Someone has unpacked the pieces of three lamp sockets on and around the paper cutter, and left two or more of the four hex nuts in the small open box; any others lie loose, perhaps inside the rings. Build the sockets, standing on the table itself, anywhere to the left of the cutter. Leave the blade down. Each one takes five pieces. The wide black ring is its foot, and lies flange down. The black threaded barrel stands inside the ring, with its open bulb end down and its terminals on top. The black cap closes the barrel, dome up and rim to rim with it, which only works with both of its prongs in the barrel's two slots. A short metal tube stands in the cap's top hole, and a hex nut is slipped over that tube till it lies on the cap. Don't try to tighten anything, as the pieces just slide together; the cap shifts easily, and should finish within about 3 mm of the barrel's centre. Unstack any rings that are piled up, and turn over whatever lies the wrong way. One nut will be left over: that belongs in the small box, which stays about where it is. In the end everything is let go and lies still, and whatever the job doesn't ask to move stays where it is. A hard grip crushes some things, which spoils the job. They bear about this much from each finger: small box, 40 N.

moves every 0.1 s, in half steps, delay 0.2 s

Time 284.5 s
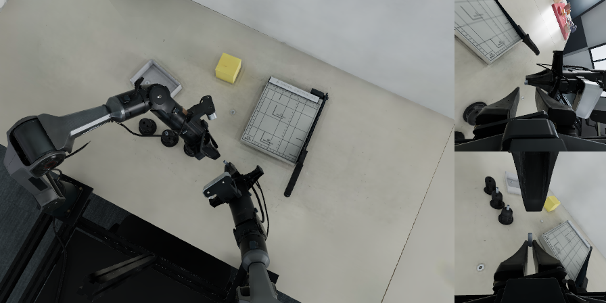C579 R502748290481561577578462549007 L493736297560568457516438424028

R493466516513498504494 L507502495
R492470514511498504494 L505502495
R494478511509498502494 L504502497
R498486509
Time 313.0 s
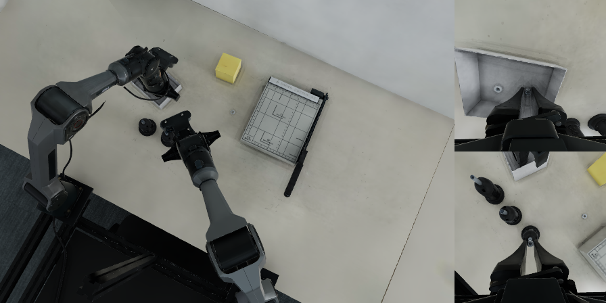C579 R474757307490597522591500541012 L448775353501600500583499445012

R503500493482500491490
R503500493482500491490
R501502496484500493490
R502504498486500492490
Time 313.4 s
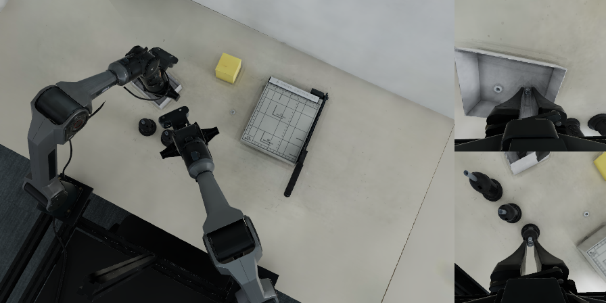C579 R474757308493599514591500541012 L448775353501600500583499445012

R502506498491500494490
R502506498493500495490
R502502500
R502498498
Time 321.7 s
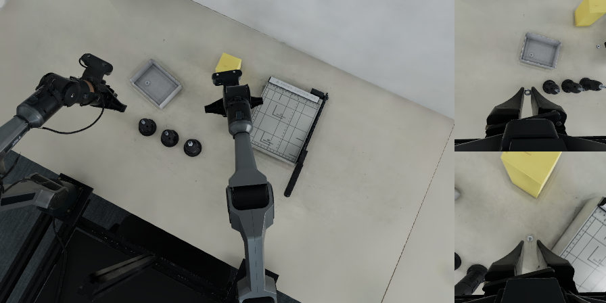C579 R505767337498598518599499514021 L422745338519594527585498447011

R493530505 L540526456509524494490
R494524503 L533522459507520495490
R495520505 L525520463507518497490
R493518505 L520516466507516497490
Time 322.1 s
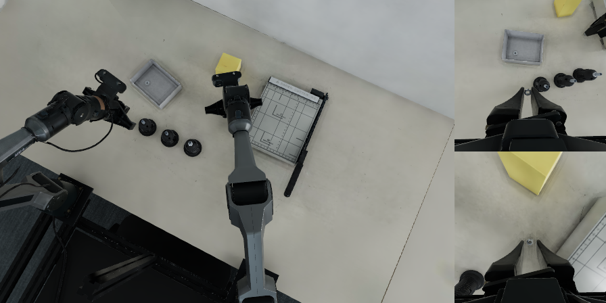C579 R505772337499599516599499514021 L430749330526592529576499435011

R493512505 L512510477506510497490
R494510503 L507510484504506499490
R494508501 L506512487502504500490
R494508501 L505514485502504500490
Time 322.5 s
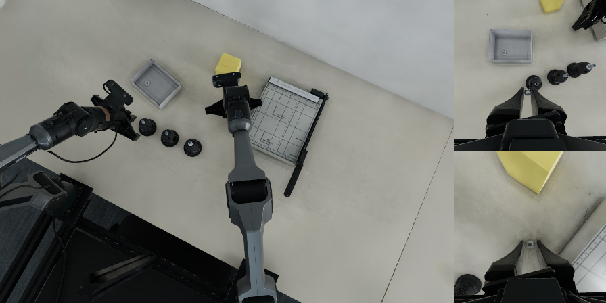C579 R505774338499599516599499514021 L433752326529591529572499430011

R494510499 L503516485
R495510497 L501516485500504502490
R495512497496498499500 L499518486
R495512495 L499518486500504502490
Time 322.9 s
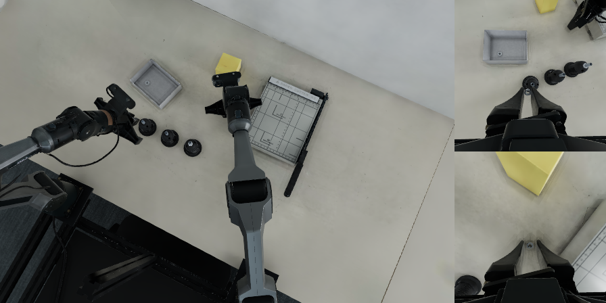C579 R505773338499599517599499514021 L435753325531590530570499429011

R495510495 L498516488
R495508493 L495512493
R495506493 L493508495
R497506494 L493508495
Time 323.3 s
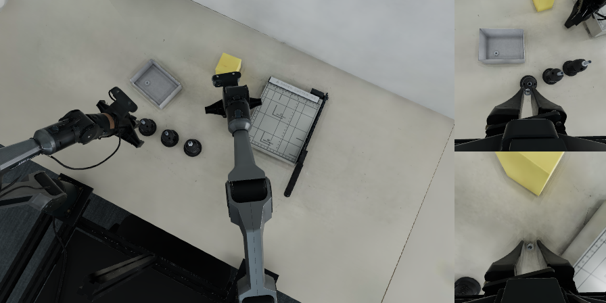C579 R504774339499599517599499514021 L436754323532590530569499428011

R497504494 L493508495
L493508495
L493506497
L496504499
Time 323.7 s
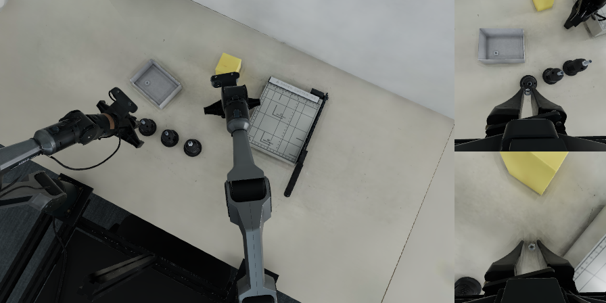C579 R504775338499599516599499515021 L435755323531590530569499428011

R500502500500500500479
R500502500500500500479
R502502500500500500489
R502502500500500500489
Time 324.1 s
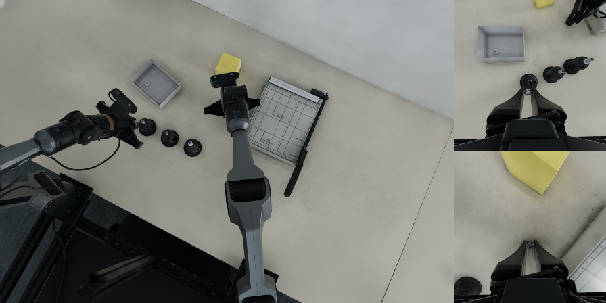C579 R503775338499599515599499515011 L435755323531590529569500428011

R502502500500500500489
R502502500
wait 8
L505500503
L511498506
L516498509
L521494514
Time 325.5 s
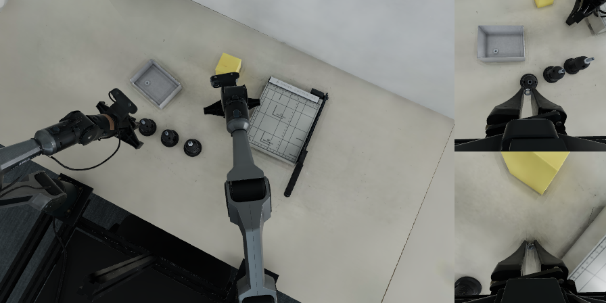C579 R503775338499599515599499515011 L435756323530591529569500428011

L523494514
L520496510
L518498509
L513500506
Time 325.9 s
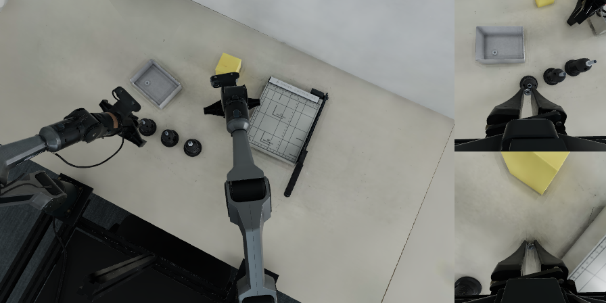C579 R503775338499599515599499515011 L437757324530591529569500428011

L509500502
L509498502
L507498503
L506500501
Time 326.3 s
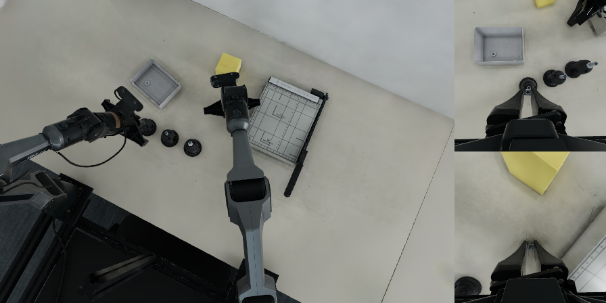C579 R503775338499599515599499515011 L438757325530591529569500428011

L504502499
L504502499
hold
hold
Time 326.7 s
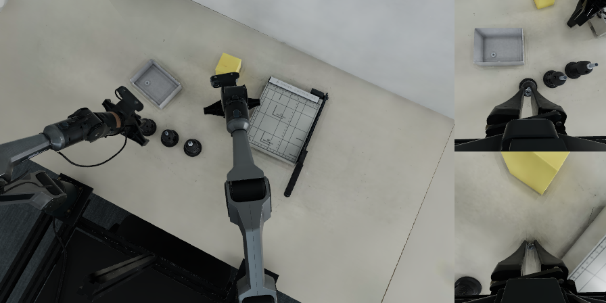C579 R503775338499599515599499515011 L438757325531591529569500428011

hold
hold
hold
hold
hold
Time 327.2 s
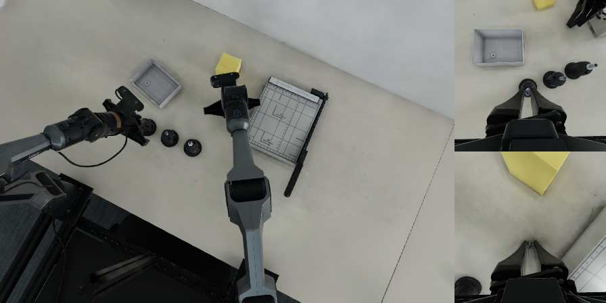C579 R503775338499599515599499515011 L439757325531591529569500428011

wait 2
L502498502
L502500502
L503500504
L500500500495500505490
L498502498492500510490
L495502497488500512490
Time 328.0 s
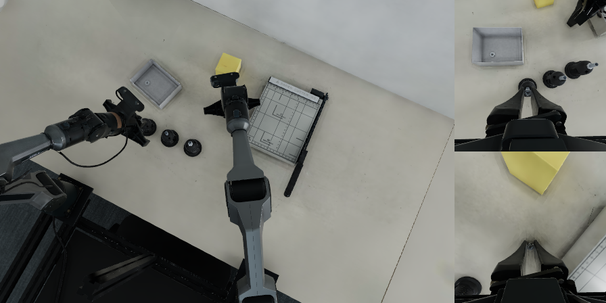C579 R503775338499599515599499515011 L439758325530591529569500428011

L495500497487500515490
L495500497485500515490
L496500499485500515490
L496500499485500515490
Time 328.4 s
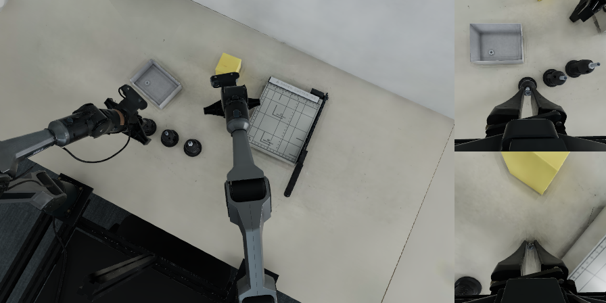C579 R503775338499599515599499515011 L439758325524594523569500428011

L496500499485500515490
L496500499487500515490
L496500499487500515490
L493502497487500515490
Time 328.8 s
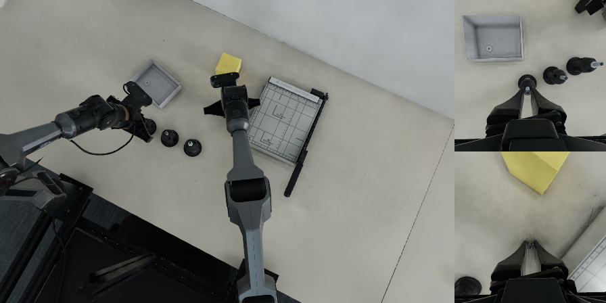C579 R503775338499599515599499515011 L439758325517597516569500428011

L493502497485500515490
L495502497487500515490
L496504499487500515490
L496506499488500512490
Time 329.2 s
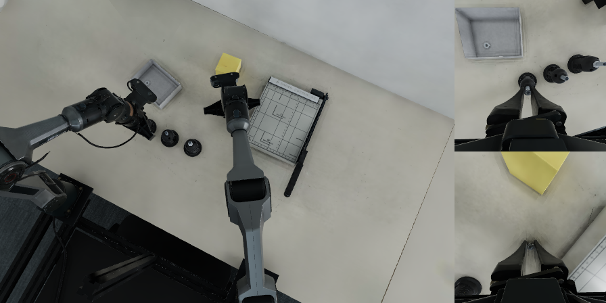C579 R503775338499599515599499515011 L439758325510599509569500428011

L496508499490500512490
L496510499492500510490
L498514498493500507490
L495514497495500505490
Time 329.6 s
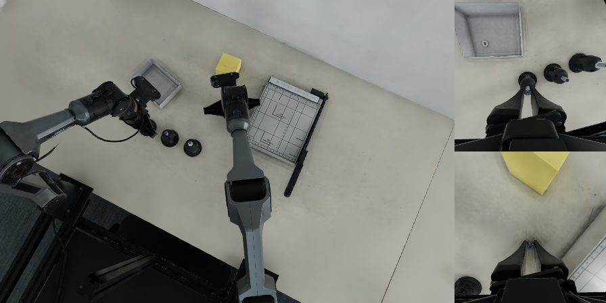C579 R503775338499599515599499515011 L439758326506600505569500428011

L495512495495500505490
L496504499
L498500498
hold
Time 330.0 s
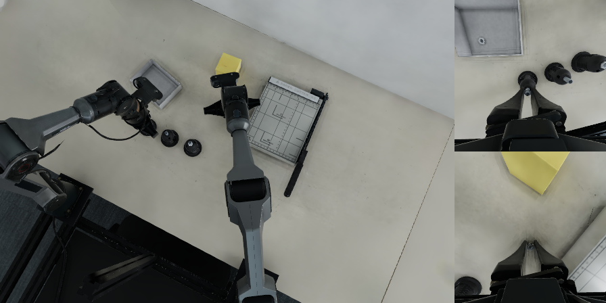C579 R503775338499599515599499515011 L439760325504600503569500428011

hold
hold
hold
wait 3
R502470498 L500500500
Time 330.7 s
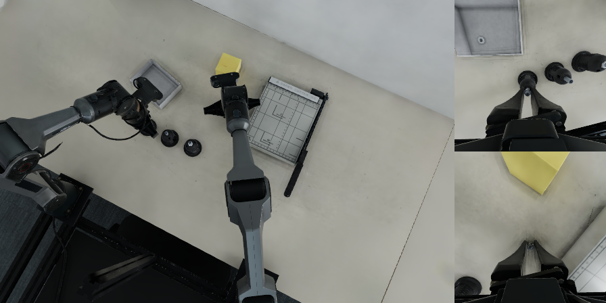C579 R503775338499599515599499515011 L439760325503600503569500428011

R504440497 L500502500
R502440500
R498444509506500501490 L500504502
R493454516511498502490 L500506502
R493464516511498502490 L500506500
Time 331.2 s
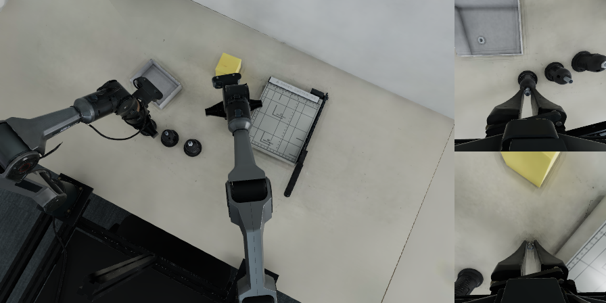C579 R505772335499599511599499515011 L439760325503600503569500428011

R493468516508498500490 L500506500
R493468516508500500490 L500506500
R493468516508500500490 L500506500
R492474512508500500490 L500504500502500498524
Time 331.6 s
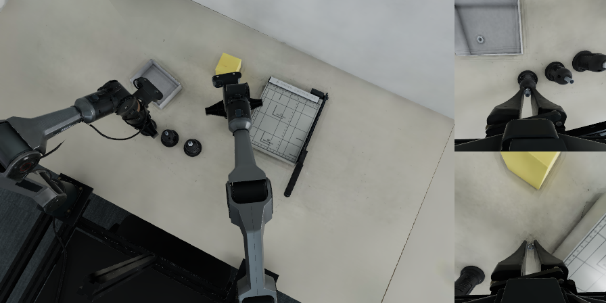C579 R505771336499599512599499515011 L439761325503600502569500428011

R493482507 L500504500502500498524
R495490505 L500504500502500500517
R496498501
hold
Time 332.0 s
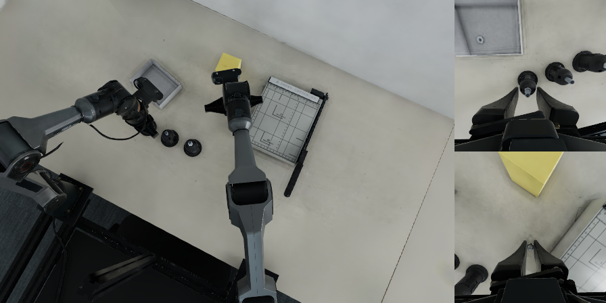C579 R504767337499599515599499515011 L439761325503600503569500428034

hold
hold
hold
hold
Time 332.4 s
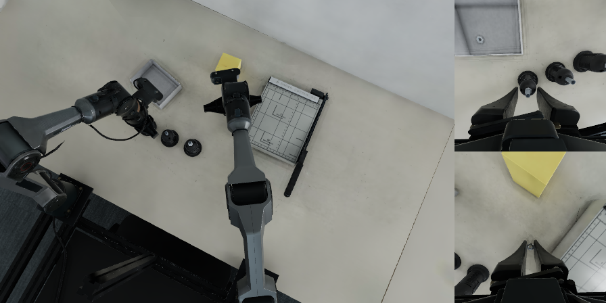C579 R504767337499599515599499515011 L439761325503600503569500428034

L497492496498500500500
L495486495
L493476495
L495468497
L488452502498496500500
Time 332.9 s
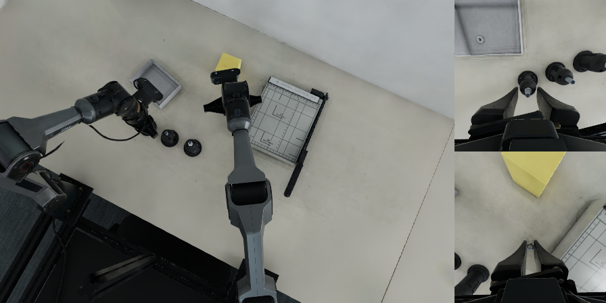C579 R504767337499599515599499515011 L439760325503600503569500428034

L483440509500494498500
L468436526508488490500
L457440543515482483500
L459452542515482483500
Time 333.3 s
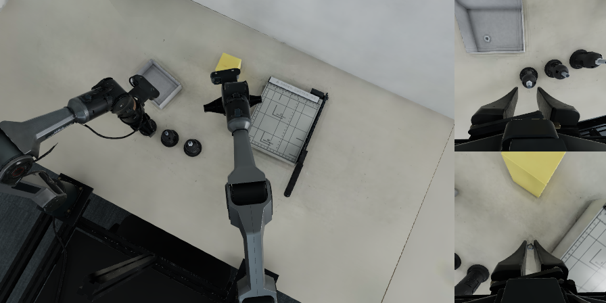C579 R504767338499599515599499515011 L436753326503600504571500430034

L448464536515480485500
L439472530515476485500
L432474529515476485500
L451480522512482488500
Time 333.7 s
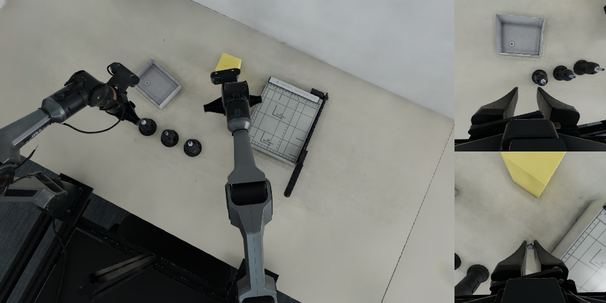C579 R504767338499599515599499515011 L427747332510599514579500439034

L460482516512486490500
L464484513511488492500
L465486511509488494500
L469488510509488494500
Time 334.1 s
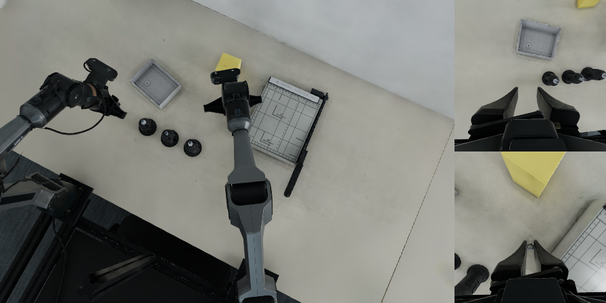C579 R504767337499599515599499515011 L419744335513597521585500447034

L475490507507490495500
L479490506507492495500
L483490507507494495500
L485490507505494495500
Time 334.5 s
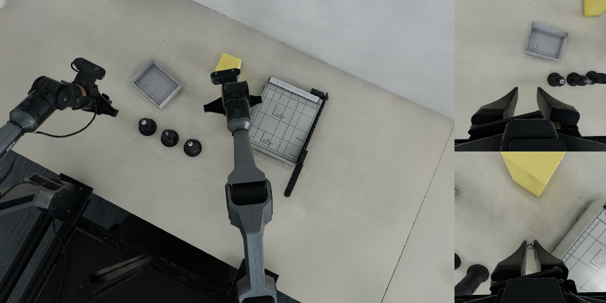C579 R504767337499599515599499515011 L414743336513596525588501452034

L485490507505494495500
L487490505505494495500
L493492503505496495500
L496492503
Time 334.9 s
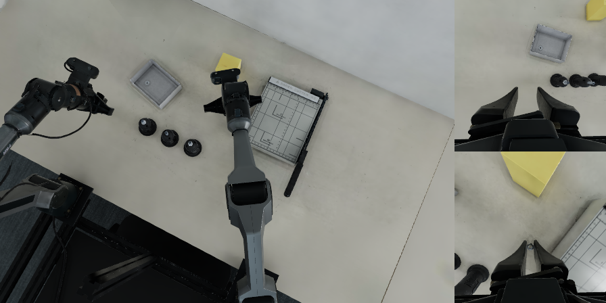C579 R504767337499599515599499515011 L411743337514595528589500455034

L501494504
L501494504
L501494504
L500494502
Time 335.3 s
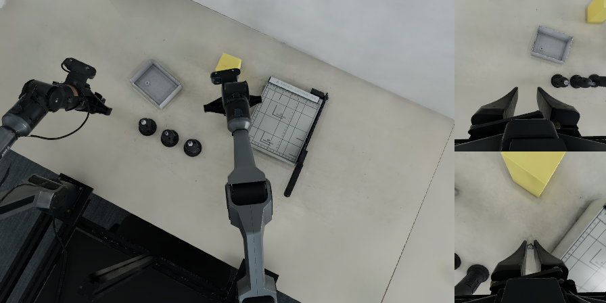C579 R504767337499599515599499515011 L410743337514595529589500455034

L500494502
L500496502
hold
hold
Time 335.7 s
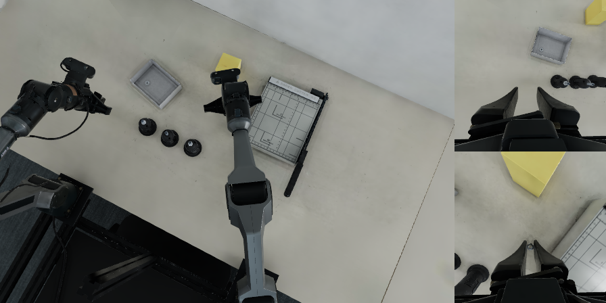C579 R504767337499599515599499515011 L411742337515594529590499455034

R471490497507494503490
R444480493513488504490
R425474492517484505490
R412470488520480506490
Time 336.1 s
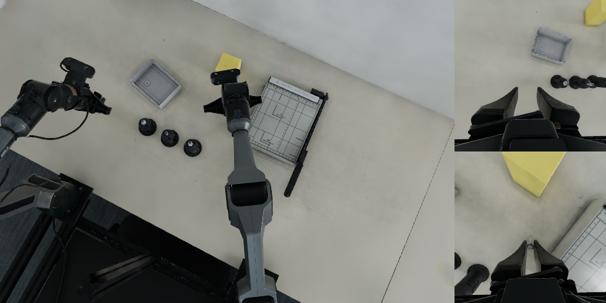C579 R502766337498599517599499517011 L411742337515594530590499455034

R413468484522482508490
R421470481520482506490
R424470476520482508490
R425470472520482508490
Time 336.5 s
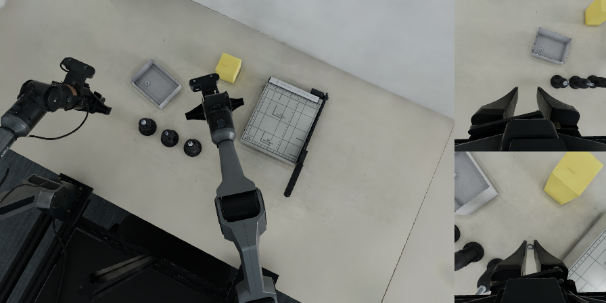C579 R487761334493596528596499528011 L411742337515594530590499455034

R427470469520484508490
R428470465520484508490
R429470461520484510490
R435472458520484510490
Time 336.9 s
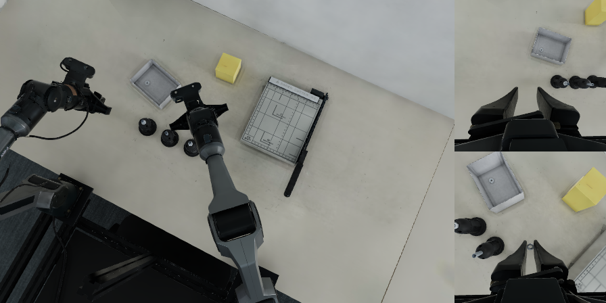C579 R476756328487592537593499537011 L411742337515594530590499455034

R441476460518486511490
R450480465516486509490
R460484471512490508490
R469488475509492506490
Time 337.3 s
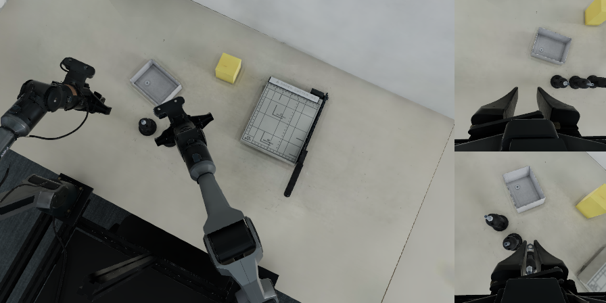C579 R466752320479587544589499545011 L411742337515594530590499455034

R474490483507494505490
R479498486505496503490
R482502489505496503490
R484506491
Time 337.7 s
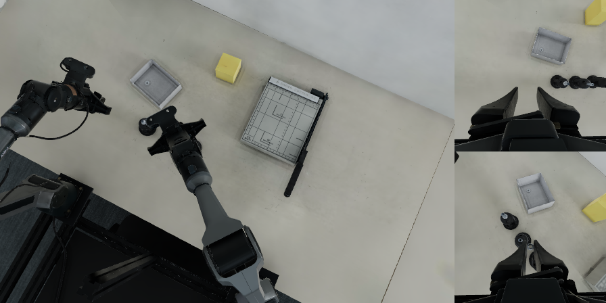C579 R461751317475585547587499549011 L411742337515594530590499455034

R486506492
R486506492503498504490
R486506492
R491502496
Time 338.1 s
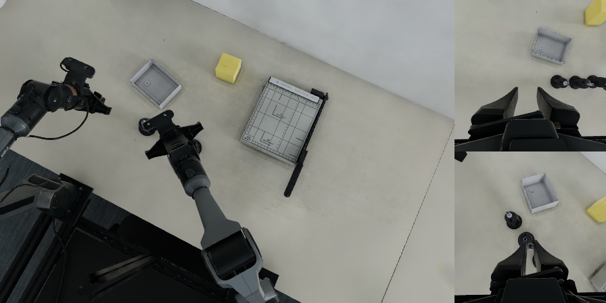C579 R460752315473584548587500549011 L411742337515594530590499455034

R494500499
R496498501
hold
hold
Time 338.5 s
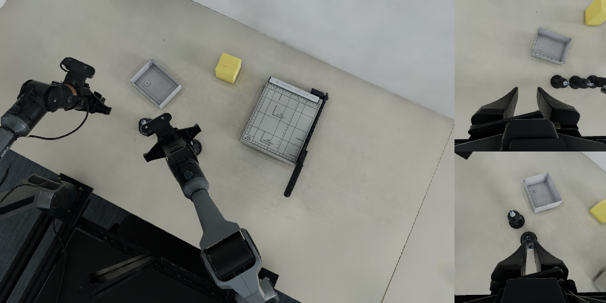C579 R458753314472583548586500550011 L411742337515594530590499455034

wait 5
R496504503
R494506503
R491508508
R488510512
R490510510
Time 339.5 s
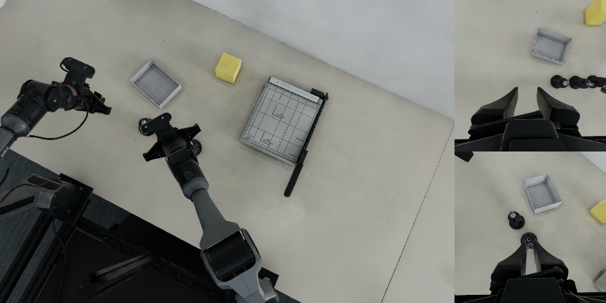C579 R458752314472583548587500550011 L411742337515594530590499455034

R490510510
R492510512
R494510509
R497512507
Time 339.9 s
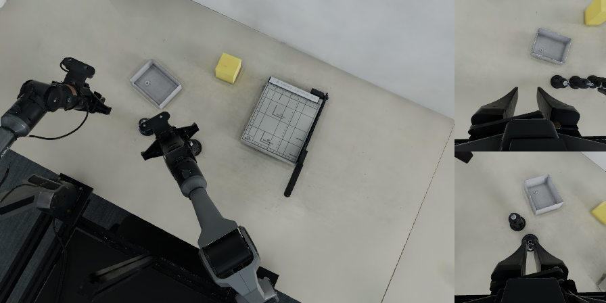C579 R456753316472583548587501550011 L411742337515594530590499455034

R499510504
R497510505
R499512504
R499512504
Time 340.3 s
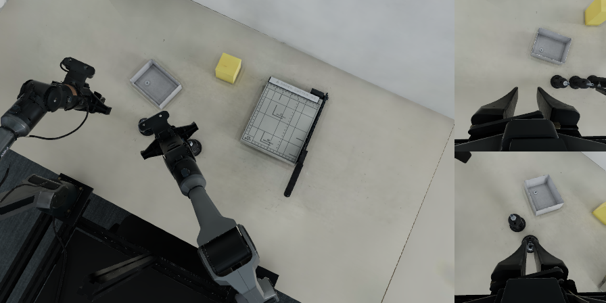C579 R456754316472583549587501549011 L411742337515594530590499455034

R498512502
R500512502
R500510502
R500512502
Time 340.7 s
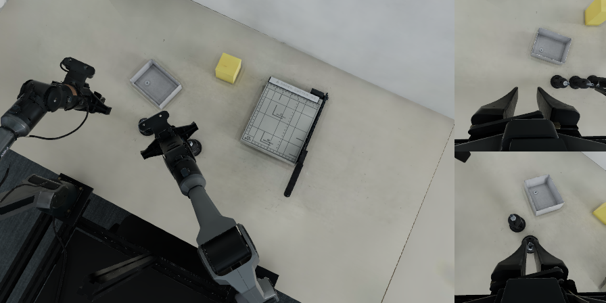C579 R456754316472582549587501549011 L411742337515594530590499455034

R500512500
R500512500
R500508500
R500504500
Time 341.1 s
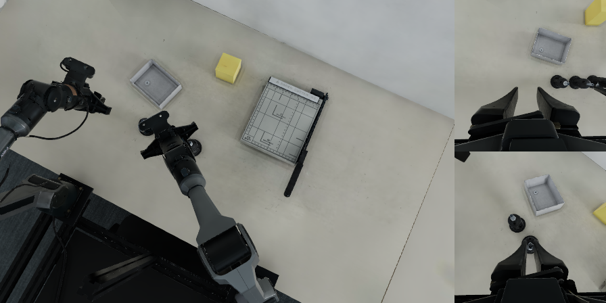C579 R456755316472583549587500550011 L411742337515594530590499455034

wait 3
R500500502
hold
R498500502
R497498505
R500502500493500495490
R505506493488500492490
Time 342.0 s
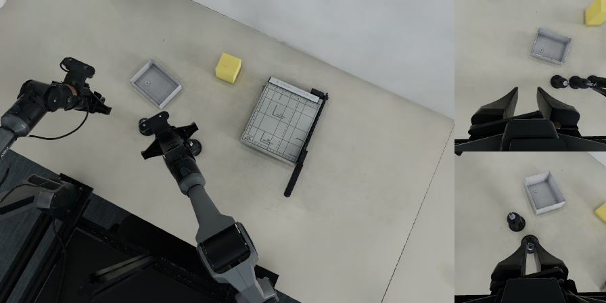C579 R456756316472583548587500550011 L411742337515594530590499455034

R506510489486500492490
R506510489484500491490
R504508491484500491490
R505504493482500489490
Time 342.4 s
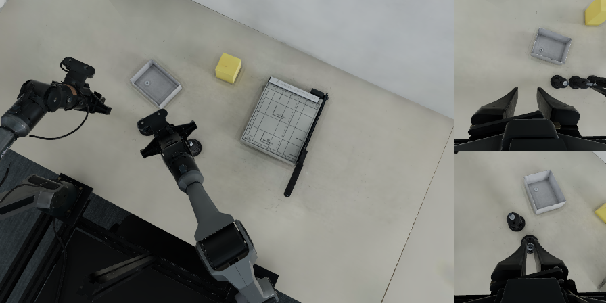C579 R456756317475586545586499550011 L411742337515594530590499455034

R504504491480502490490
R506506491479502488490
R506506491479502488490
R506506491479500488490
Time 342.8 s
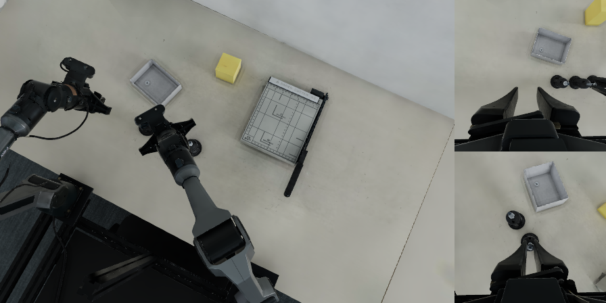C579 R456756317479590537587500550011 L411742337515594530590499455034

R506506489480500490490
R506506489480500490490
R506506489479500488490
R506506489480500490490
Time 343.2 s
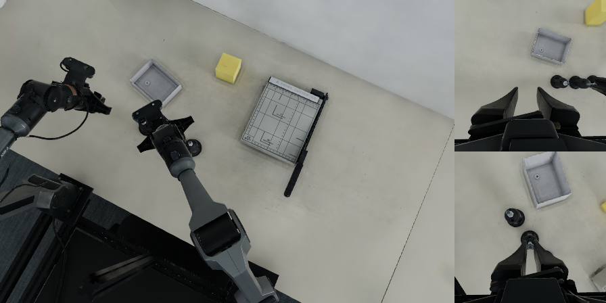C579 R456756317484594529587499550011 L411742337515594530590499455034

R504506491482500489490
R505506493484500491490
R503506493486502492490
R503508495491500496490
